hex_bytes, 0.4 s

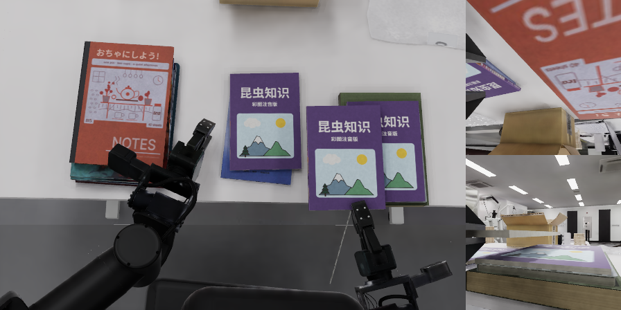R 243 1085 135, -25 1 97, 0 100 -1, 8. L -55 1085 290, 36 49 79, 21 -87 45, 31. Camera 1152, 0 98 22, 100 0 0

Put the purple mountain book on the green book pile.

A367EE76B8017FE7F5FFF800800800800800800B3C
